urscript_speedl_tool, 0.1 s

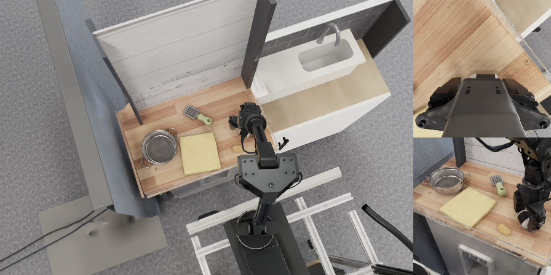R 106 953 274, 0 100 1, 92 0 -38, 56. Camera 975, 0 97 25, 100 0 0

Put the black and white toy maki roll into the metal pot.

speedl(in_tool([-0.001, -0.002, 0.008, 0.00, 0.00, 0.03]), a=5)
rq_move(18)
